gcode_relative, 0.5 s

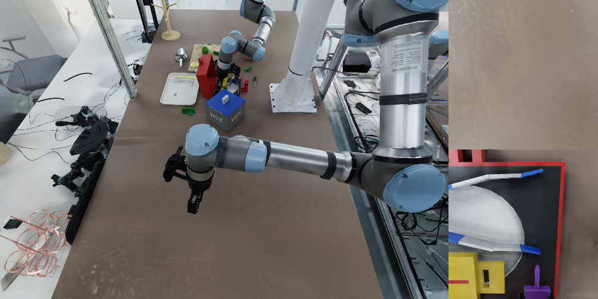R 453 -14 54, 20 -3 -98, 9 100 -1, 25. L 475 804 275, 11 5 -99, -21 -97 -7, 87. Camera 377 1125 1005, 2 -58 -81, -100 -3 0

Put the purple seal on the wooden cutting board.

T1 G91 G1 X-1.3 Y-2.6 Z0.1 A0.3 B0.1 C-1.4 S0.0
T2 G91 G1 X0.0 Y0.0 Z0.0 A0.0 B0.0 C0.0 S87.1
